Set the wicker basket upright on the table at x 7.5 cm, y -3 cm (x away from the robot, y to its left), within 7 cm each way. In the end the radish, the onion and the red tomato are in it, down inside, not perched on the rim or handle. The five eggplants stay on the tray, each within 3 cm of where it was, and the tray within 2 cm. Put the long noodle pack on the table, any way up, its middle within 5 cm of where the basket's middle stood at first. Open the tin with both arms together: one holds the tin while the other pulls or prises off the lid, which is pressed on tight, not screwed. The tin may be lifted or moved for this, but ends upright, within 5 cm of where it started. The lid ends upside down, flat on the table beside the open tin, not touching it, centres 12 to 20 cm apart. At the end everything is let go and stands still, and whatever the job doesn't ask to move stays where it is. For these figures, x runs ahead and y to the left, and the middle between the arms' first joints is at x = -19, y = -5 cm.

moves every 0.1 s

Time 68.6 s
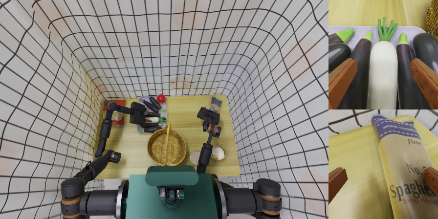C566 R582777372535564568590498456072e553764253 L476772355574568502503500400049e404762290

R485503500
R485502501
R485503501
R484503500501501501500
R484503500
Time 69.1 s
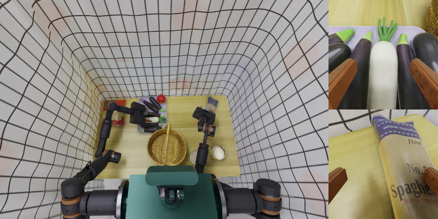C566 R576777373535563569590498456072e551763253 L476772355574568502503500400049e404762290

R485503501
R485502501
R484503501500500502500
R485503500
R486503500
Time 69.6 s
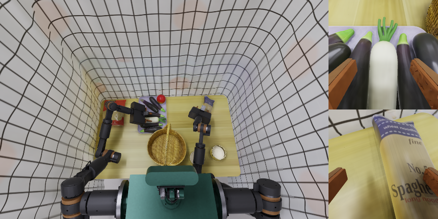C566 R569777374535563569590498457072e548761252 L476772355574568502503500400049e404762290

R485503501501500502500
R485503501
R485503500
R485503500
R490503500
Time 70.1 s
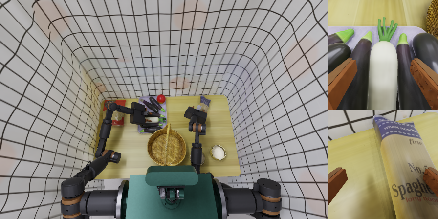C566 R561777374534563570591498458072e546760252 L476772355574568502503500400049e404762290

R492503500
R490502500
R490502500
R494497500
R497492499
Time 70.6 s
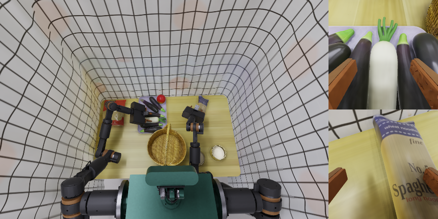C566 R557776375533563570591499458072e545758253 L476772355574568502503500400049e404762290

R499490499
R500488500
R499487501
R499486500
R500492500
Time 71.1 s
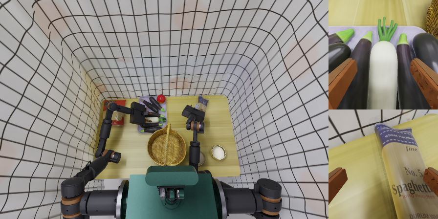C566 R557771374533565569590500457072e544756254 L476772355574568502503500400049e404762290

hold
hold
hold
L504503500
L508506500
L509506499500501500500
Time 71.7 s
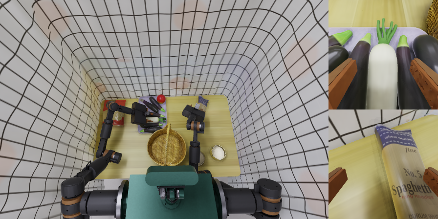C566 R557771374533565569590500457072e543756254 L478773355574567501502499400049e405762290

L510507499
L510507500500502500500
L509507499
L509507499
L510507500500501500500
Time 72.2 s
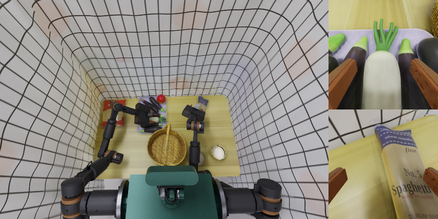C566 R557771374533565569590500457072e543756254 L483777354574568499500499400049e408762290

L507508500
L503508500
L501509499
L501509499
L500505500500500500493
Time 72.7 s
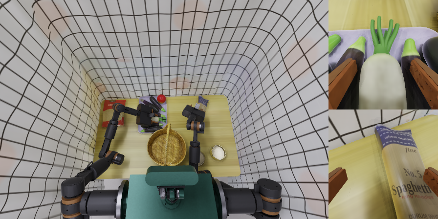C566 R557771374533565569590500457072e543756254 L486780355575566500498501400046e409763289

L499501500500500500493
L500501499499500500485
L500502499499500500485
L499496500500500501485
L499490500500500501493
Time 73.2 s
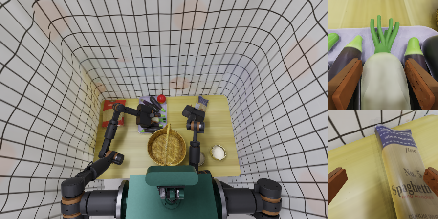C566 R557771374533565569590500457072e543756254 L485779354574567499498500400038e409762289

L500487501500500500493
L501487501500500500493
L500487500
L500487500
L500487501
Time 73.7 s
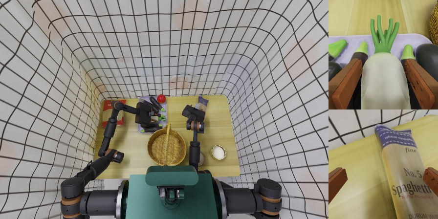C566 R557771374533565569590500457072e543756254 L484773355573568499499500400038e409760292

L500487501
L500487500
L500487500
L500487501
L500487501
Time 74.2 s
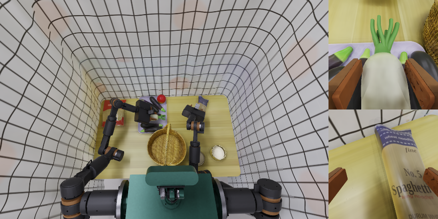C566 R557771374533565569590500457072e543756254 L484767355573568499499500400038e409758294

L500492500
L501498500
hold
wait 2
L498494494500501499490e498501499
L493479477499504499490e495501499
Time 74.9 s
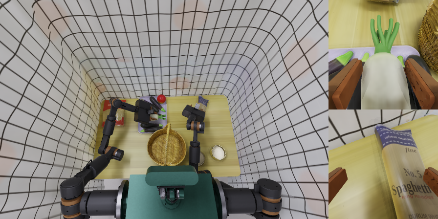C566 R557771374533565569590500457072e543756254 L484762352574567497497499400038e409757295

L486466459499508499490e492500500
L481464450501511500490e490500500
L479472453502511502490e491500501
L485484469501507502490e494500500
L494494489e497500500
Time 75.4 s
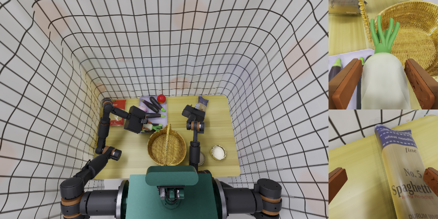C566 R557771374533565569590500457072e543756254 L476748330572568485481499402038e406757295

hold
hold
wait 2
L511505491500502500490e506504497
L536513468499508501490e522509490
L558518443499514502490e538513484
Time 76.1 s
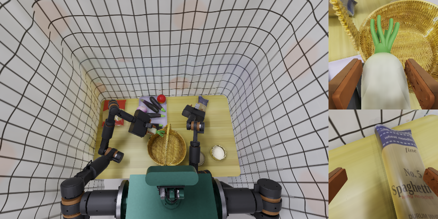C566 R557771374533565569590500457072e543756254 L486752321569570479473498404038e411759293

L566514429500516500490e545514479
L558506431500515498490e542511479
L537501453500510498490e528506486
L514499482500504499490e511502494
L502500497
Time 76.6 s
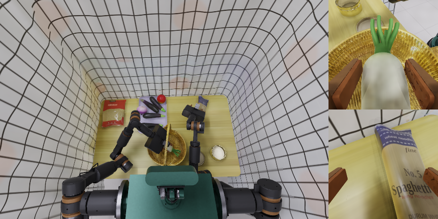C566 R557771374533565569590500457072e543756254 L507754297565568467455499411038e426763286

L500500500
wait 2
L500506499
L500512500
L500508500
L500508499
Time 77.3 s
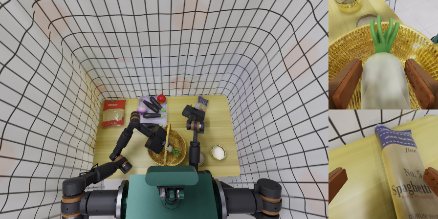C566 R557771374533565569590500457072e543756254 L507757297565568467455499411038e425765284

L500512500
L500514500
L500514499
L500514499
L500514500
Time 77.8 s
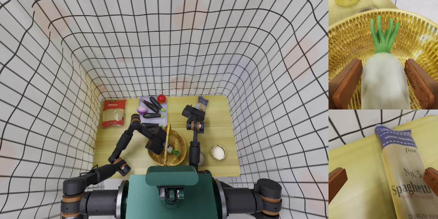C566 R557771374533565569590500457072e543756254 L507764297565568467455500410038e422768280

L499514500
L499514500
L500514499
L500514499
L500513500
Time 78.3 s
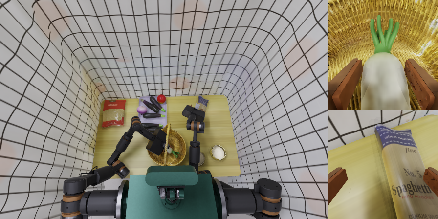C566 R557771374533565569590500457072e543756254 L507772297565568467455500411038e420771277

L500513500
L500508499500500500516
L500502499500500500516
L500500500500500500509
hold
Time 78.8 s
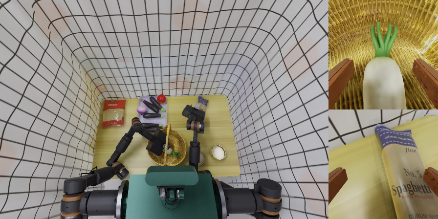C566 R557771374533565569590500457072e543756254 L507775297565568467455499410053e419771276

L498494501
L497488501
L497487502501500500507
L497487502501500500508
L497487502
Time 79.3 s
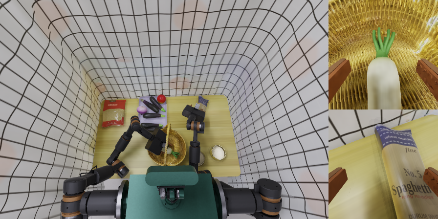C566 R557771374533565569590500457072e543756254 L506770298565569468455500410060e420770278

L498487503
L498487502
L497487502
L497487502500500500511
L497487502500500500511
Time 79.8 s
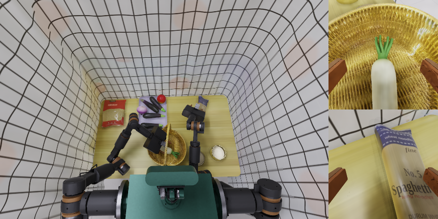C566 R557771374533565569590500457072e543756254 L504763299565569468455500410070e421767282

L498492502
L500498501
hold
hold
L492502513500499502500e496496506
L471505544501497506500e484486522
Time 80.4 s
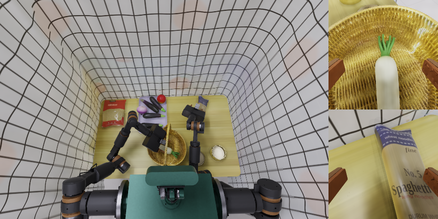C566 R557771374533565569590500457072e543756254 L501762304564570468456499410071e419764286

L447501574503495508500e472474536
L433489586503494507500e467465541
L436478575502495503500e469464536
L457479547501496500500e479474523
L483490518e492490509
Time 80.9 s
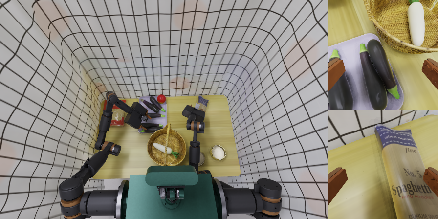C566 R557771374533565569590500457072e543756254 L472756338561576476464499407071e406750301

L497498503
hold
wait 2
L498503511501498502500e500496503
L489510538503493505500e500487510
L476516564504489508500e500477516
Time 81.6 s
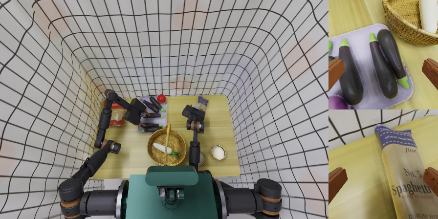C566 R557771374533565569590500457072e543756254 L468759349558580481470499405071e406747304

L466520573504488511500e500470520
L460520566503490512500e500468520
L463516549502493511500e500471516
L477508527501496507500e500482510
L492501510e501492504
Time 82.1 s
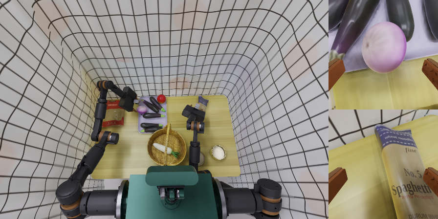C566 R557771374533565569590500457072e543756254 L451768374544590492484499401071e405734311

hold
hold
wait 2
L502506499503506499500
L505511498505511499500
L505513498505510499500
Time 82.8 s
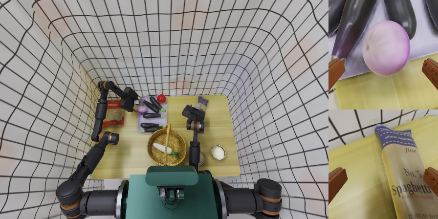C566 R557771374533565569590500457072e543756254 L452771375544589492474505404071e405735311

L506512498505511499500e490504498
L506513497505511499500e489503499
L503514498505510500500
L505513498503506500500
L506512498502503500500
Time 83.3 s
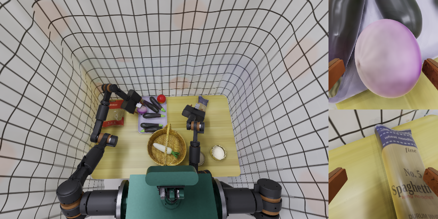C566 R557771374533565569590500457072e543756254 L455777374544589493459513410071e403737310

L506513498
L506513498
L503506499499500500495
L501501500499500500495e495498502
L500500501500500500491
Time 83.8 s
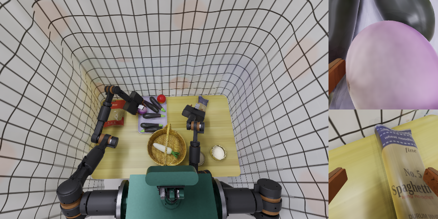C566 R557771374533565569590500457072e543756254 L458781373544589492457513411067e403739309

L499500500500500500491
L499494500500500500491
L498489500500500500491
L497488501500500500491
L497488501500500500495
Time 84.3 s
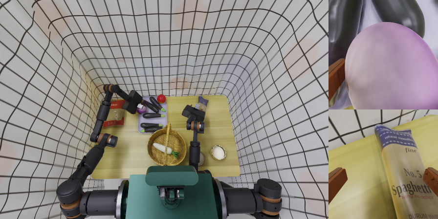C566 R557771374533565569590500457072e543756254 L457778373544590492457513411062e402737310

L498487501501500500495
L498487501501500500495
L498487501500500500505
L498487501
L498487501
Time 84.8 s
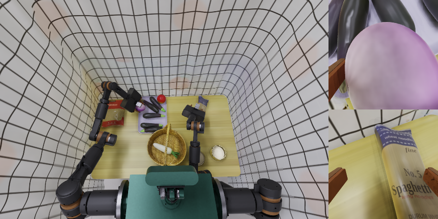C566 R557771374533565569590500457072e543756254 L456771373544590492457513411062e402734312

L498488500
L499493500
L499498501
hold
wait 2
L503499497e501502499
